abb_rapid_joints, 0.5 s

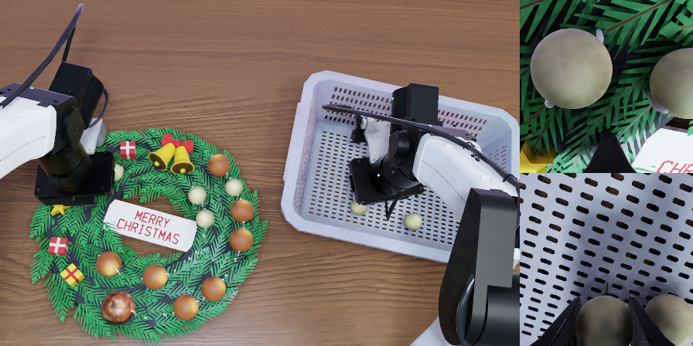R joints -8 102 57 -33 -2 -16, 335 -283 32, 20 2 -98, 16 -99 1, 27. L joints -16 111 67 -48 6 -16, 311 150 29, -4 -10 -99, 3 -99 10, 0. Camera 4 -7 833, 40 -11 -91, -3 -99 11
T_ROB_R: MoveAbsJ [-7.8,102.3,56.5,-33.1,-2.4,-16.0], vmax, fine, tool0;
T_ROB_R: g_MoveTo 27.5;
T_ROB_L: MoveAbsJ [-15.6,110.9,66.9,-48.0,5.9,-16.0], vmax, fine, tool0;
T_ROB_L: g_MoveTo 0.0;

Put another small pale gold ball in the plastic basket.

T_ROB_R: MoveAbsJ [-8.0,102.3,55.8,-29.4,-4.3,-16.6], vmax, fine, tool0;
T_ROB_R: g_MoveTo 23.9;
T_ROB_L: MoveAbsJ [-15.4,111.7,64.7,-44.8,5.6,-15.8], vmax, fine, tool0;
